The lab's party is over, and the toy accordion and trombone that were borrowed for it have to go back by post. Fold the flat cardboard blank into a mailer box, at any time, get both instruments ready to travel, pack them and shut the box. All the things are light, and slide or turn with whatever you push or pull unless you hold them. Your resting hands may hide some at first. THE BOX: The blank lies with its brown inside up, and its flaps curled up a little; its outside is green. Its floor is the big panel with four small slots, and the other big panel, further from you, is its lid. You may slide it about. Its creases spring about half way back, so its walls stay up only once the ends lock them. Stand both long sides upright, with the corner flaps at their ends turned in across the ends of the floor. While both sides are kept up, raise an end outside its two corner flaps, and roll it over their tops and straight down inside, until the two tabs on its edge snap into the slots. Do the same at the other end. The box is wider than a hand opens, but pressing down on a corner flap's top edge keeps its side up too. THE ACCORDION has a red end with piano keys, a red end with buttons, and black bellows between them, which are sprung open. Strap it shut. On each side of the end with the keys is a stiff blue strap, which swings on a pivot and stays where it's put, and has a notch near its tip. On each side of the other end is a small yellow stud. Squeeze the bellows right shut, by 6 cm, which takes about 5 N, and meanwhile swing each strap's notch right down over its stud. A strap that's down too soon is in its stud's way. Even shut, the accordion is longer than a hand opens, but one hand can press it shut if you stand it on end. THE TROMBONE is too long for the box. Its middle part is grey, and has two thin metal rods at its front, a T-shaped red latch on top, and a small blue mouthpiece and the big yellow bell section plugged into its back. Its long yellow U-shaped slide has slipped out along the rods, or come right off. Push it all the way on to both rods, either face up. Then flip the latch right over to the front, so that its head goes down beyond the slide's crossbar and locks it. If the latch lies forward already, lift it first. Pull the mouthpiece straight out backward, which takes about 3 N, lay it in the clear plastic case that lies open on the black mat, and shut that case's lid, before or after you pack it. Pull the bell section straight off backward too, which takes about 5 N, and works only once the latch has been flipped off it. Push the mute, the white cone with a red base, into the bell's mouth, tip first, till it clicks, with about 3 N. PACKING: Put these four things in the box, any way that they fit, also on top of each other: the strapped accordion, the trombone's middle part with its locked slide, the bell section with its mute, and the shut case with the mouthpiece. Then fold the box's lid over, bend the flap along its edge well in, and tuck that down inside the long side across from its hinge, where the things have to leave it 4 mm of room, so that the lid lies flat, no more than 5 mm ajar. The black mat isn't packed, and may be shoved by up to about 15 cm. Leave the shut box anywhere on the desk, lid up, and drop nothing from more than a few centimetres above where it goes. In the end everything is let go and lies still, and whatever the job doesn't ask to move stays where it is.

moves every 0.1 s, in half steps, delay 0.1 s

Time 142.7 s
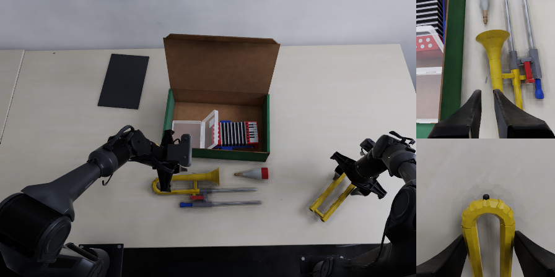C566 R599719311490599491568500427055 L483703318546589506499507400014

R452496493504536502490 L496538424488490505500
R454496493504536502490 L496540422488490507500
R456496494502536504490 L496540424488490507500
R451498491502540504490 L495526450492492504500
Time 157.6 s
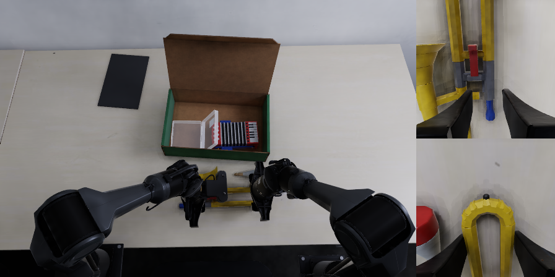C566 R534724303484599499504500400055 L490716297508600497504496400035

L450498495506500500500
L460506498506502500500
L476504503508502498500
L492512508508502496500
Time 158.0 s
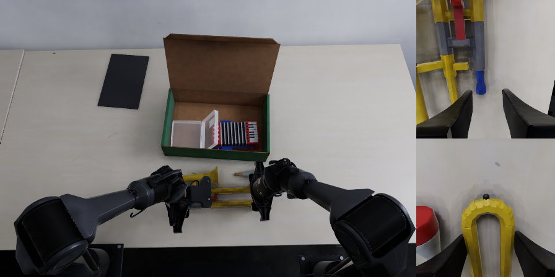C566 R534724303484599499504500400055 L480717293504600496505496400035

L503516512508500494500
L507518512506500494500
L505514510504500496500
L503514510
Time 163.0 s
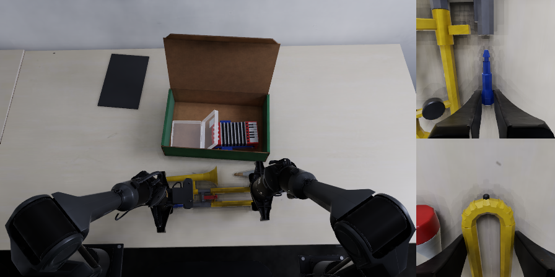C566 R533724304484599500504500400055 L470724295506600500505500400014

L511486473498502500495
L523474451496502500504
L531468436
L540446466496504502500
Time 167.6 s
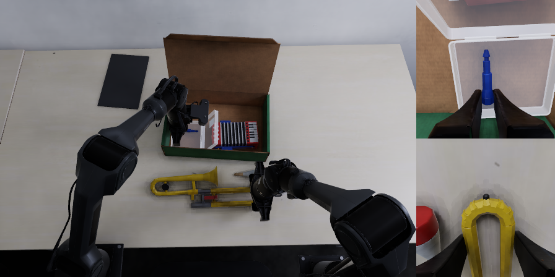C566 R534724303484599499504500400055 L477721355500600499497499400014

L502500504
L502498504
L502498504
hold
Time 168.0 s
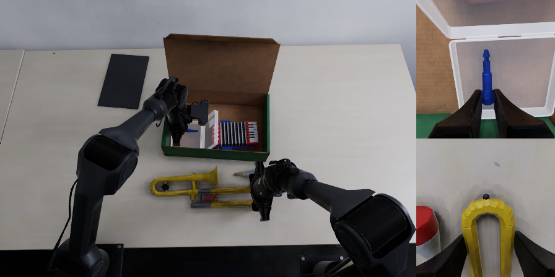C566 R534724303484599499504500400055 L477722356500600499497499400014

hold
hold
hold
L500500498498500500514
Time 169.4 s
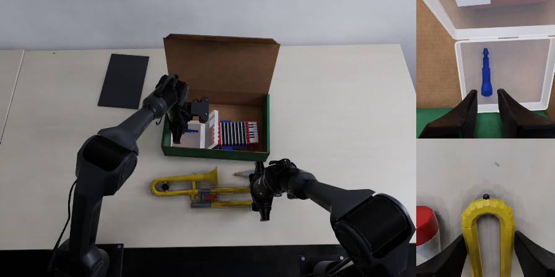C566 R534724303484599499504500400055 L481715356501600502498502400024

L602392468517502481500
L609398480519500477500
L616402492521500473500
L608446496513498477500
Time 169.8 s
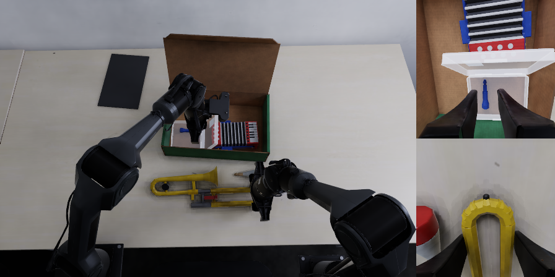C566 R534724303484599499504500400055 L498700353511599513497513401024

L600488496505500484500
L590522495499500490500
L558530493496500494500
L526536491492498500500
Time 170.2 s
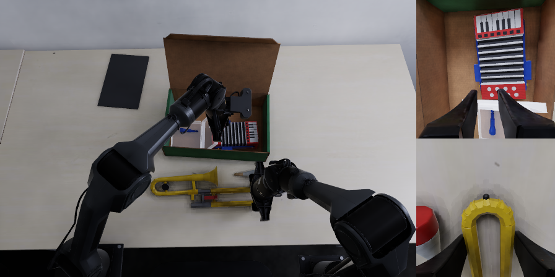C566 R534724303484599499504500400055 L511699354517597516497517401024

L506536494492498502500
L496542496490498505500
L492548496490500507500
L474524497492500504500
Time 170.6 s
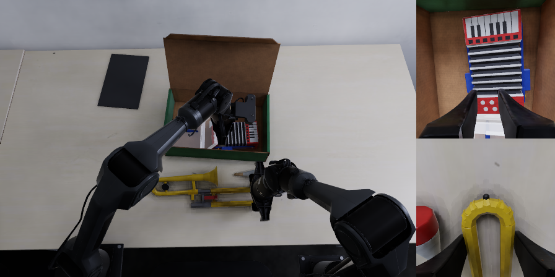C566 R534724303484599499504500400055 L513706352515598512497513401024

L458496498
L442480499
L436470500500500500500
L438472501500500500500
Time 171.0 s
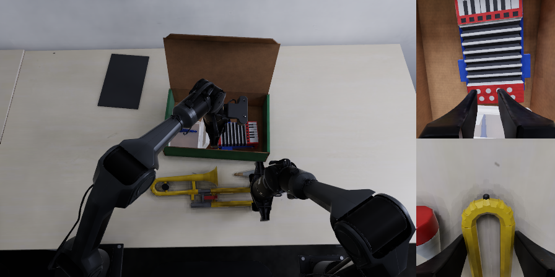C566 R534724303484599499504500400055 L505707352512599509497509400024

L440478501500500500500
L440486501498500502500
L438494501496500502500
L440502501494500504500
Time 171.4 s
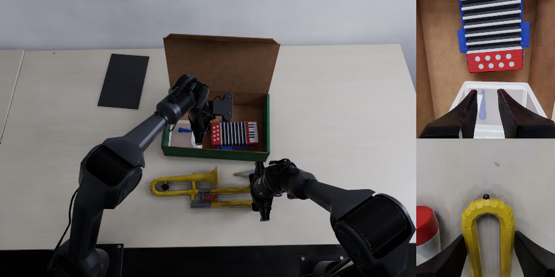C566 R534724303484599499504500400055 L494705353510599507497507400024

L440510497492500504500
L442520495490502505500
L444526495490502505500
L454532495492502504500
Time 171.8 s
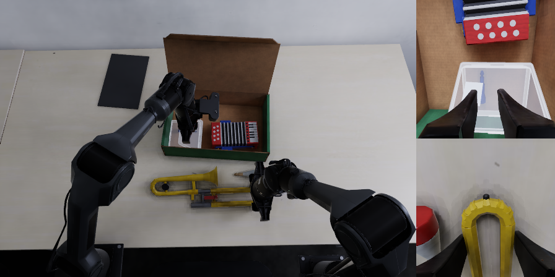C566 R534724303484599499504500400055 L484708353506600503497503400024

L462536496494500502500
L476528495
L484528499
L488530499498502500500
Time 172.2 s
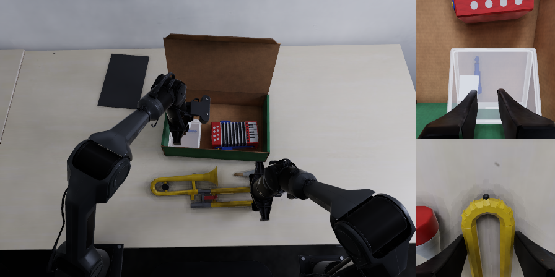C566 R534724303484599499504500400055 L479712353505600500498500400024

L490532499
L492526496
L492522498
L494522498
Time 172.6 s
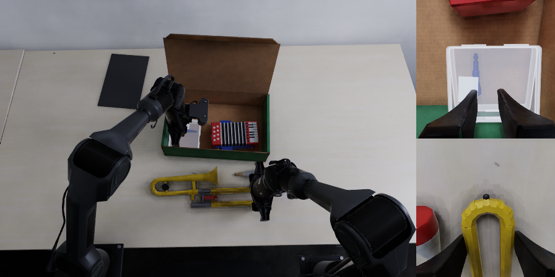C566 R534724303484599499504500400055 L478715353504600500497500400024

L494524498
L494524496
L494524496
L494518498
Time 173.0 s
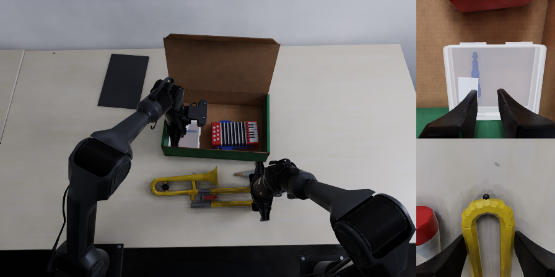C566 R534724303484599499504500400055 L477718353504600500497500400024

L496512498
L498510496
L498510496
L498510496
L496510496
L498508498
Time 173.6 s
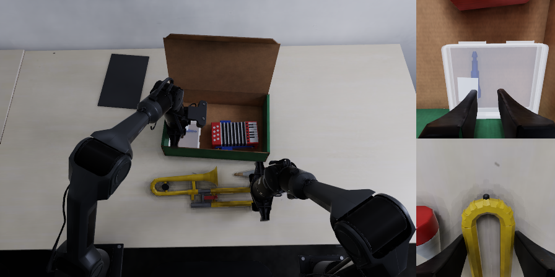C566 R534724303484599499504500400055 L477718353505600500496500400024

L498508498
L498508496
L498508498
L498482496498498500507
L498458496498498500507
L495430482500482504500
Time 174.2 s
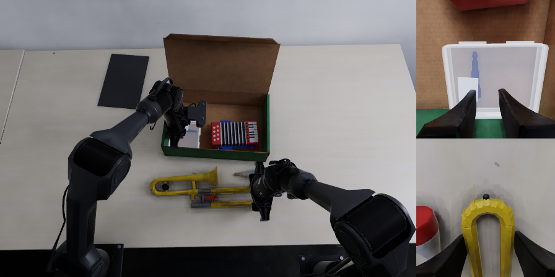C566 R534724303484599499504500400055 L477718353505600500496500400028

L497400474504468506500
L500398468510456505500
L502414462512452507500
L503440452508452508500
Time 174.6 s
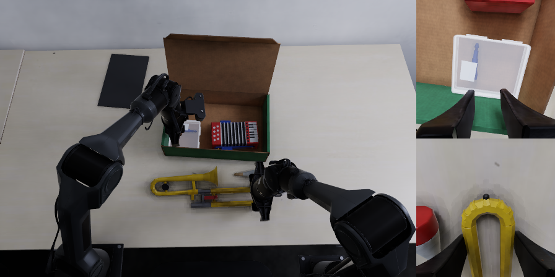C566 R534724303484599499504500400055 L476705349502600504518504402030

L499454446507452510500
L497464444508450508500
L499472446510450505500
L501480450514450503500
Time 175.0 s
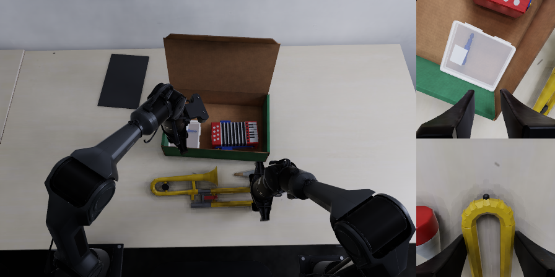C566 R534724303484599499504500400055 L476700340496600507544508410030

L503484454516452501500
L504490458520452499500
L504494458520452497500
L504500458522452495500
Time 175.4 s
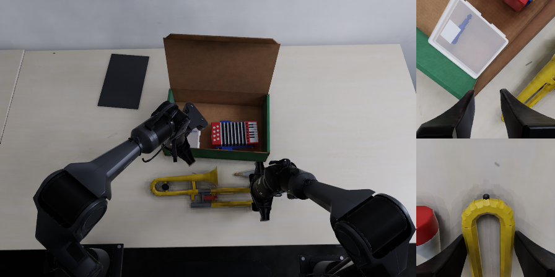C566 R534724303484599499504500400055 L476701331491599512566515426030

L504504458522452493500
L502508458521454489500
L502510458521454487500
L500512456521454485500
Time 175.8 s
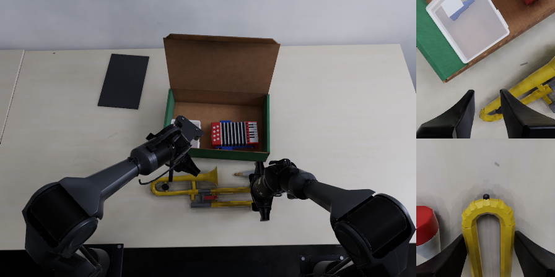C566 R534724303484599499504500400055 L475704323489598518584519448030

L497514454521454483500
L495516454521454481500
L494516458519458479500
L499508474515470483500
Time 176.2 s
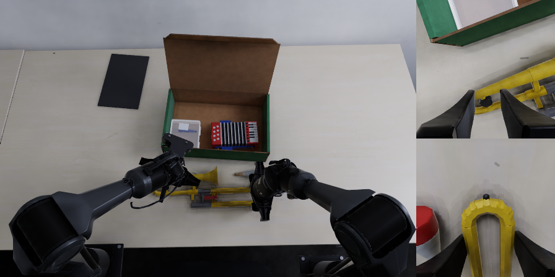C566 R534724303484599499504500400055 L473708315490597524594517471030

L499504478511474483500
L499502480511476485500
L497504480509478485500
L497500484509482487500
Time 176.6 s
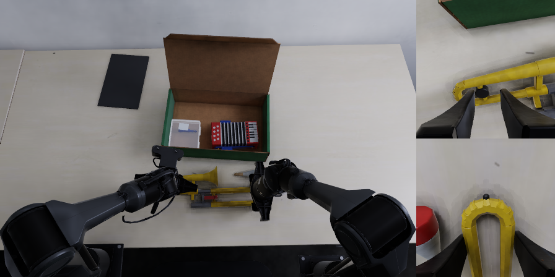C566 R534724303484599499504500400055 L471711310493596527599511487030

L497498490507484490500
L498496492507486490500
L498496492507486490500
L496496492507486490500
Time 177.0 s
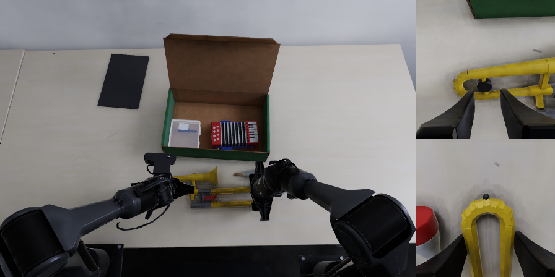C566 R534724303484599499504500400055 L469713308494596529600506498030

L496496492507486490500
L498494494508488492500
L502492498506494494500
L506490502506498496500
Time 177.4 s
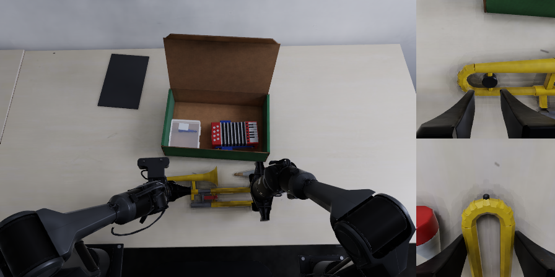C566 R534724303484599499504500400055 L467714306495595530600503507030

L508490504
L508490504
L506490504
L504492502
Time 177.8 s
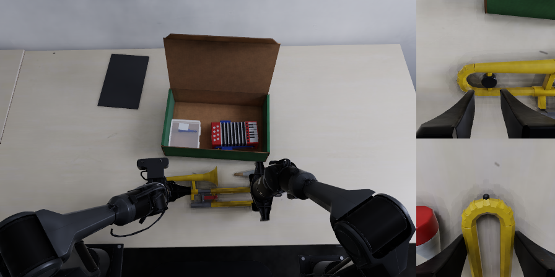C566 R534724303484599499504500400055 L467714306496595531600502507030

L504494502
hold
hold
hold
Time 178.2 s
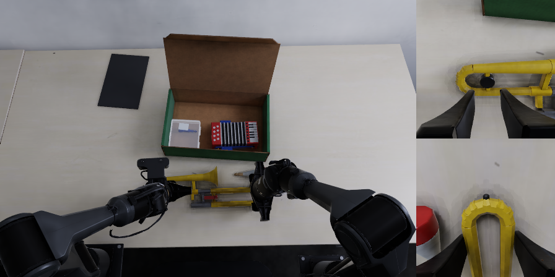C566 R534724303484599499504500400055 L468713306497595532600501507030

L500518508
R500496500 L501536514500502500500
L501544514
L497544512
L493540510
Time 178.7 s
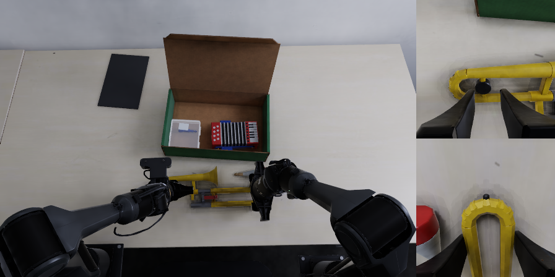C566 R534724303484599500504500400055 L469717308499594534600500505030

L492538508
R502500500 L482530503496498504500
L472520500496496506500
R506502496498498498490 L464522492493496510500
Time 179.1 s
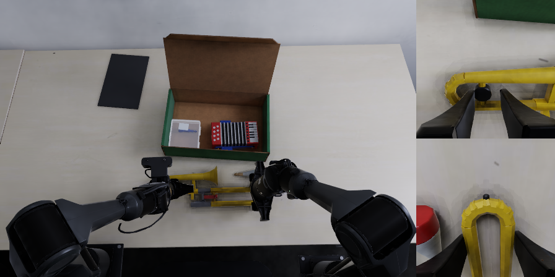C566 R534723304484599500502500400055 L469719310499594535600499504030

R508504494 L453526487491494515500
R512506493496496496490 L445526485491492517500
R514506491496496494490 L439528481489490521500
R516506491496496494490 L449520487491492519500
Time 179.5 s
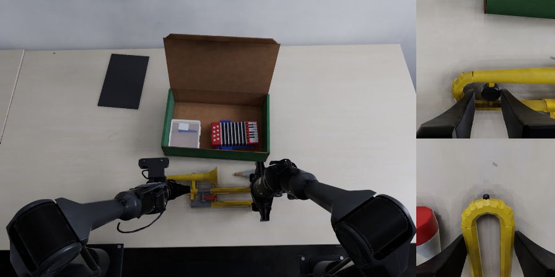C566 R534724303484599499502500400055 L466721309497594533600501506030

R518508491496496494490 L445518487491492521500
R518508491496496494490 L445518485491492521500
R516508491496496496490 L451516485493494518500
R516508491496496496490 L461514488493494516500
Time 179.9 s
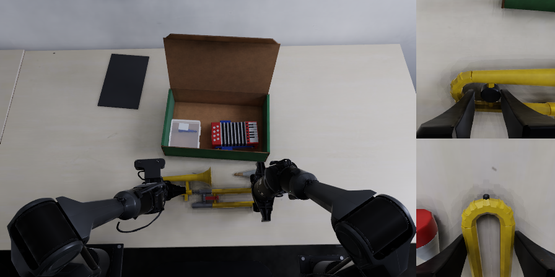C566 R535724303485599499504499400055 L462722308491595531599507508030

R516508491496496496490 L469512492495496512500
R513508489496498496490 L476510493495496510500
R512502497498500500490 L484502497500502492500
R508498506502502504490 L490496501505510478500
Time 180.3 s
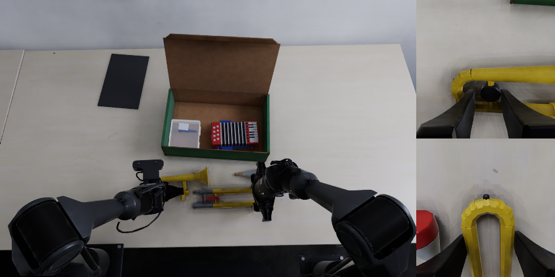C566 R535724303485599499504499400055 L460723308488595530599509509030

R508498506 L494496500505508480500
R504500504 L502498502503506488500
hold
L496502500
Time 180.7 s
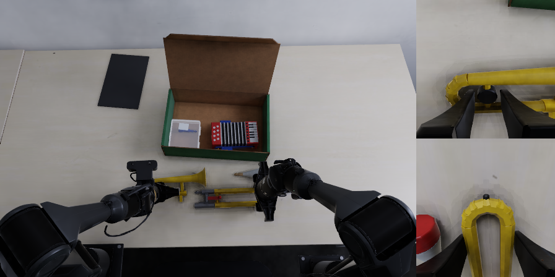C566 R536723303485599499504499400055 L459722308498594533600500506030

L492502498
L492502498
L496502500
hold
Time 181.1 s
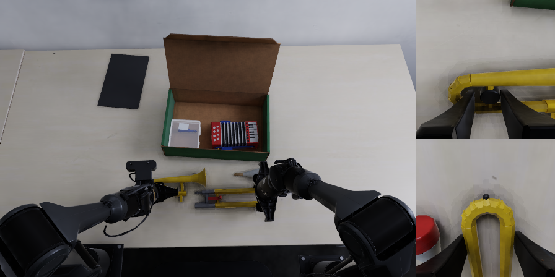C566 R537724303484599498504499400055 L458722308498595533600500506030

hold
hold
hold
hold
R500484500 L500500500500502500469
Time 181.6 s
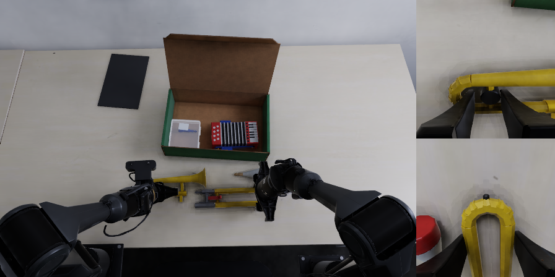C566 R537724303484599499504499400055 L458722308498595533600500506030

R500470500 L500500500500502500469
R500444500 L498500500498500502479
R500424500 L498500498498500502479
R500440504 L500500498500500500479
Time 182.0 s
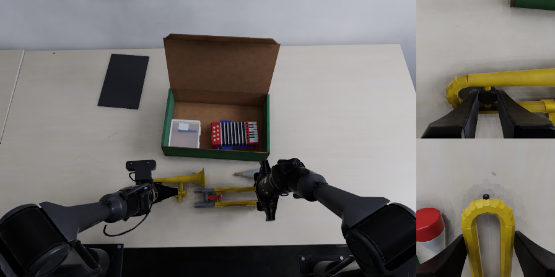C566 R536716303483599500504500400055 L459722308498595532600500505022

R489448525
R480450543498498500490
R475446553
R475448557498498502490
